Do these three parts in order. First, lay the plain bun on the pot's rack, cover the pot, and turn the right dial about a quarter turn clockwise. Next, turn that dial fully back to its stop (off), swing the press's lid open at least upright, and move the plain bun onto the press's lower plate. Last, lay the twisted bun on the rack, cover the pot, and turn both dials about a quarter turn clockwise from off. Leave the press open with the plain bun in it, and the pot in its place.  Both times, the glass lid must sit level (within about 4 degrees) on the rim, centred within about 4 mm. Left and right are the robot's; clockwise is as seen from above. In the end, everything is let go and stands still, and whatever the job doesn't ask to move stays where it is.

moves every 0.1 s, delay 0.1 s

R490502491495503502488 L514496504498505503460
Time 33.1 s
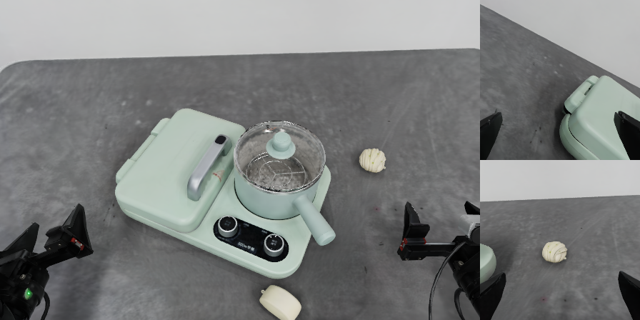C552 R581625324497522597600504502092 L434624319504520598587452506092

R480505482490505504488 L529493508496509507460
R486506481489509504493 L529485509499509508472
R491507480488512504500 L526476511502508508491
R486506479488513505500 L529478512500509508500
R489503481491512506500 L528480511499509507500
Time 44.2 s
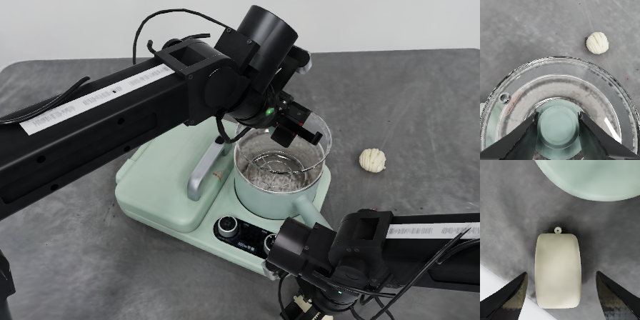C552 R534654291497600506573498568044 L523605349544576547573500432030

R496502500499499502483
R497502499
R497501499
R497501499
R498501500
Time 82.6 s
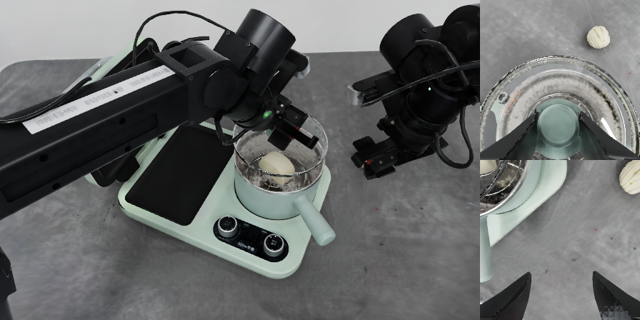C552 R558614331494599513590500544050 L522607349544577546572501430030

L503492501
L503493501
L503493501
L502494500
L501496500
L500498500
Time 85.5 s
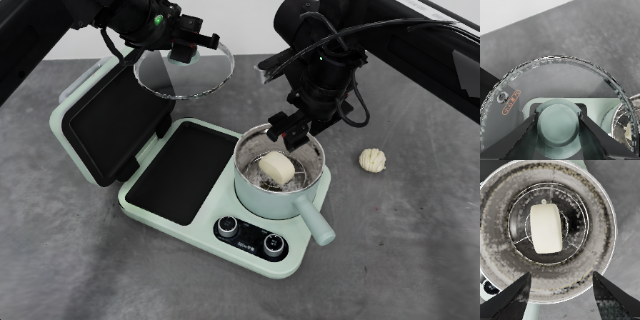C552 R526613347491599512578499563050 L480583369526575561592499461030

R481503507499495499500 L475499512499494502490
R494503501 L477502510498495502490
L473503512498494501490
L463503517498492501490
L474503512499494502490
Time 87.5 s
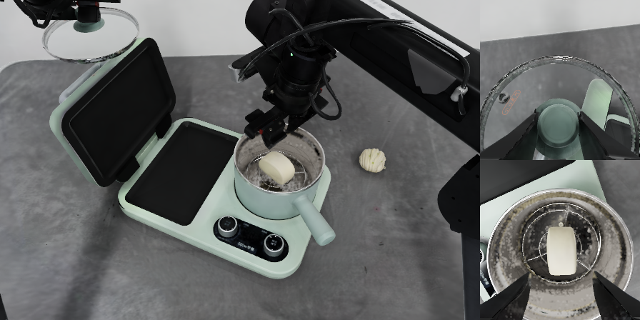C552 R521614348491599511575499567050 L442581386506575566600500492030

L496505502
L497505501
L498504501
L498504501
L497505500
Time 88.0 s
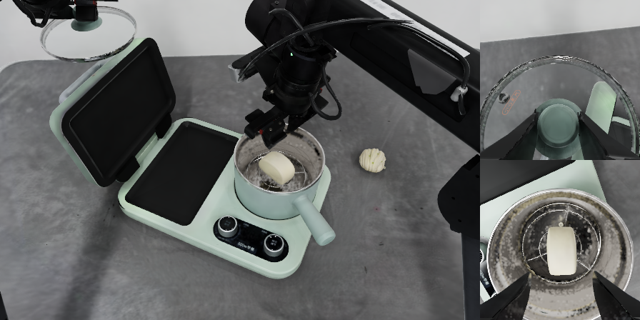C552 R521614348491599511575499567050 L442581387506575566600500492030

L498505500
L498503500
hold
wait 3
R500515501497498498500
R500530502494496496500
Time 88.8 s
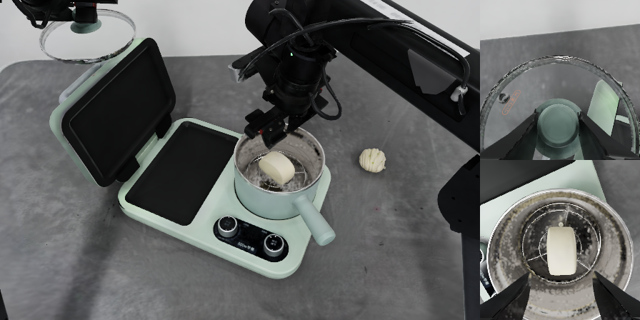C552 R521615349492599510574499567050 L441582387505576565600500493030

R500529501494496496500
R500529500497497499500
R499530500
R498527502
R497518503
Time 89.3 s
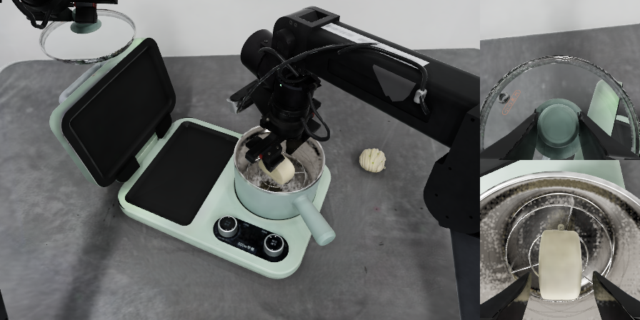C552 R522632348497600503572500570050 L441582387505576565600500493030

R497507502502500502476
R498500501502500501476
R498497500501500501487
R499497500
R499497500
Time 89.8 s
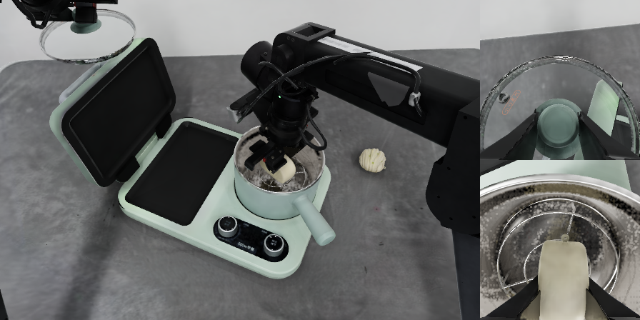C552 R521634349496600504572500570028 L441582387505576565600500493030

R499497499
R499498499
R500488499501500501500
R500477499502500502500
R499469500503500502500
R499467500503500502500
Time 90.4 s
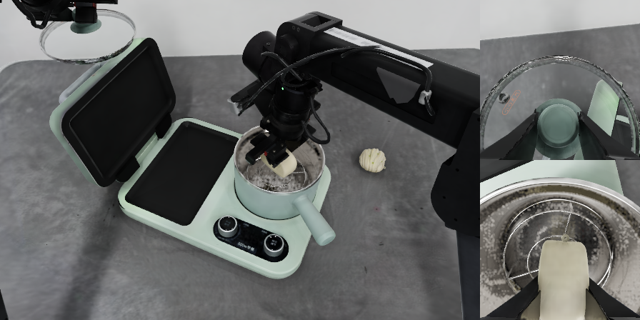C552 R521627349494600507572499570028 L441582387505576565600500493030

R500465498502500502500
R501461498502500501500
R501475498
R502494497
R502505498
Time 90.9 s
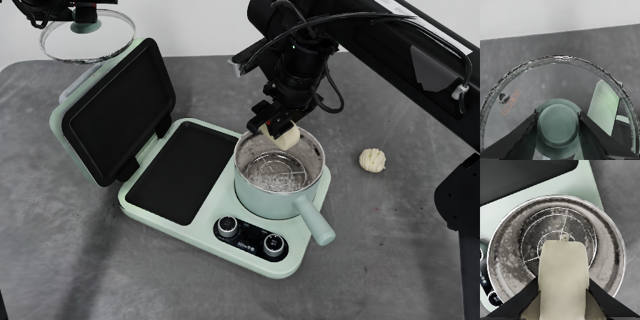C552 R521612349491599511571499570028 L441582387505576565600500493030

R500504500
R500504500
R500504500
R500503500
hold
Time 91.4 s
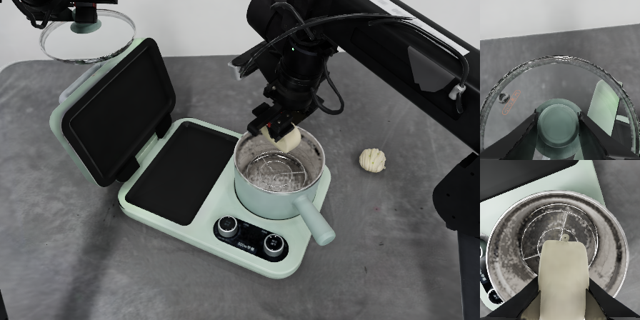C552 R521613349491599510571499570028 L441582387505576565600500493030

hold
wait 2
R485497502503500504500
R470495503506500507500
R463494504507500508500
R462493505507500509500
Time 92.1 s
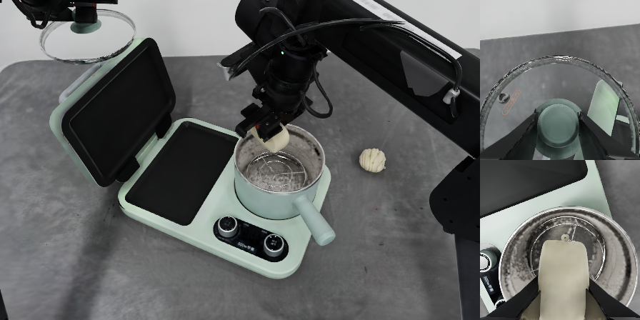C552 R512613349486598516571499571028 L441582387505576565600500493030

R462492505507501509500
R463492505507501509500
R462494505507501509500
R462496506507501509500
R463497506507501508500
